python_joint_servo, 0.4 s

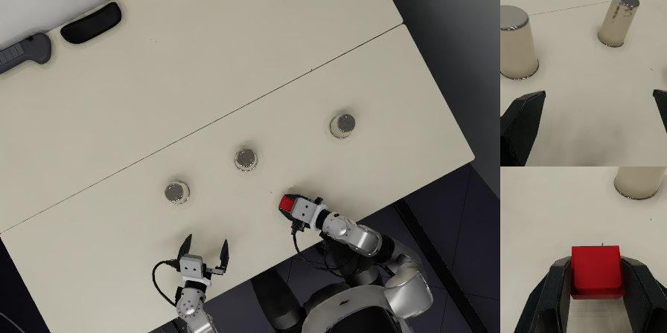R joints -12 -16 25 -35 17 63 2, 269 -23 43, 68 50 -54, 59 -80 0, 31. L joints 2 45 21 -17 -38 44 -46, 286 181 97, 66 -62 -42, -59 -78 22, 82. Camera 330 39 1485, 4 -2 -100, -50 -87 0
right.servo_j([-0.211, -0.273, 0.442, -0.619, 0.302, 1.099, 0.043])
right.gripper.move(0.031)
left.servo_j([0.035, 0.791, 0.363, -0.303, -0.659, 0.773, -0.799])
left.gripper.move(0.082)

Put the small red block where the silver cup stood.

right.servo_j([-0.240, -0.243, 0.392, -0.580, 0.304, 1.113, 0.028])
right.gripper.move(0.018)
